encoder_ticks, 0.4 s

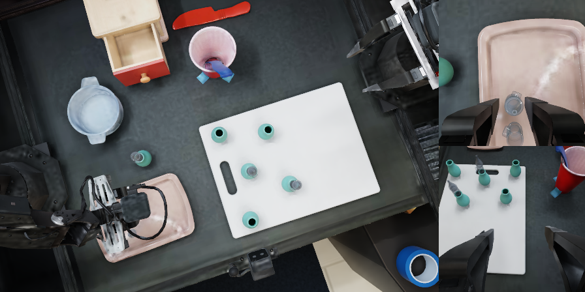R joints 6 -68 59 -2 49 2, -15 -263 219, -5 76 -65, 100 7 0, 61. L joints -33 -13 61 27 25 -54, -109 226 30, -2 -37 -93, -100 3 0, 31. Camera -106 25 753, 8 -3 -100, -32 -95 0
2115,1272,2720,2030,2608,2073,61,1670,1898,2737,2351,2333,1433,31

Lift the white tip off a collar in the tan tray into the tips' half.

2115,1272,2720,2030,2608,2073,61,1665,1853,2724,2312,2382,1473,32
